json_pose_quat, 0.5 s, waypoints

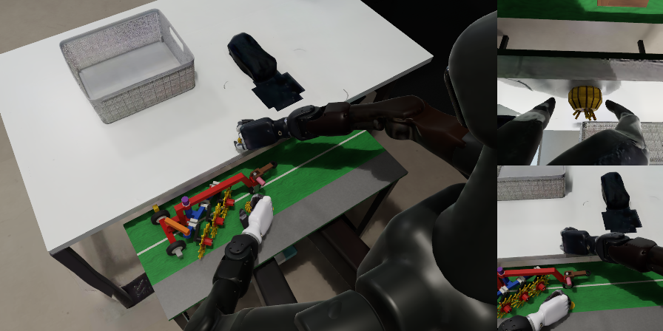R 573 43 16, 71 7 -70, -11 99 -1, 56, tips 1 78 170, -1 147 184, -14 93 121, -32 100 124, -51 106 119. L 430 101 -120, 84 5 -53, 5 -100 -3, 50, tips -4 90 165, -5 158 169, 12 111 112, 28 109 113, 48 110 110. Camera -14 345 882, 48 -26 -84, -47 -88 0
{"right": {"position": [0.573, 0.043, 0.016], "rotation": [0.387, -0.051, 0.921, 0.017], "gripper": 0.056, "thumb": [0.001, 0.078, 0.170], "index": [-0.001, 0.147, 0.184], "middle": [-0.014, 0.093, 0.121], "ring": [-0.032, 0.100, 0.124], "little": [-0.051, 0.106, 0.119]}, "left": {"position": [0.430, 0.101, -0.120], "rotation": [0.024, -0.876, -0.013, -0.482], "gripper": 0.050, "thumb": [-0.004, 0.090, 0.165], "index": [-0.005, 0.158, 0.169], "middle": [0.012, 0.111, 0.112], "ring": [0.028, 0.109, 0.113], "little": [0.048, 0.110, 0.110]}}

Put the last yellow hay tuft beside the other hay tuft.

{"right": {"position": [0.575, 0.047, 0.010], "rotation": [0.386, -0.053, 0.921, 0.019], "gripper": 0.000, "thumb": [0.001, 0.086, 0.168], "index": [-0.001, 0.136, 0.184]}, "left": {"rotation": [0.024, -0.875, -0.014, -0.483], "gripper": 0.057, "thumb": [-0.004, 0.090, 0.164]}}
